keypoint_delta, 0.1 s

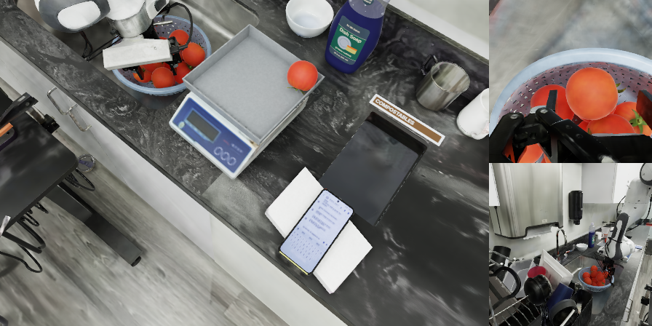R -172 716 563, 16 99 1, -98 16 -10, 79. Camera 672, 5 91 41, 100 -6 0

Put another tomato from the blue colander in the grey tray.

R505512500499499504509501504
